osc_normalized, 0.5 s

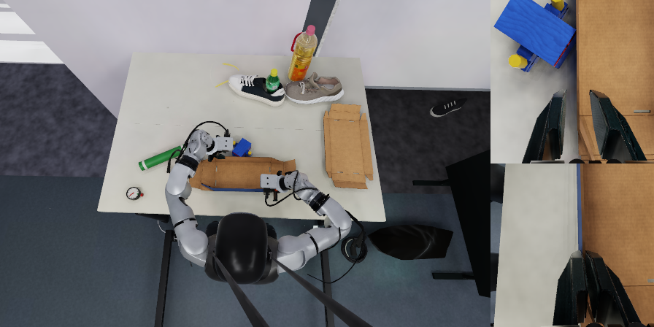R 239 -76 52, -3 59 -81, 100 5 0, 2. L 364 95 76, 2 -46 -89, -100 -2 -1, 22. Camera 14 4 1000, 33 0 -95, 6 -100 2

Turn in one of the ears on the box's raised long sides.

[0.000, 0.000, 0.000, 0.000, 0.000, 0.000, 1.00, 0.007, 0.084, 0.014, 0.133, -0.253, -0.423, 0.59]
